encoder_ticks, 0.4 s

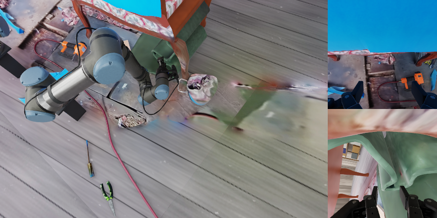R joints -131 -152 -100 17 155 22, 555 -645 196, 79 50 -35, -13 -42 -90, 45. L joints -46 -53 -111 -87 72 42, 367 357 648, 47 -1 -89, -2 -100 0, 88. Camera -56 -1095 1188, 31 24 -92, 56 -83 -3
557,319,905,2245,3814,2293,45,1525,1448,787,1064,2869,2521,88

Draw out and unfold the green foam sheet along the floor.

574,200,1007,2489,3870,2525,45,1525,1448,787,1064,2869,2521,88
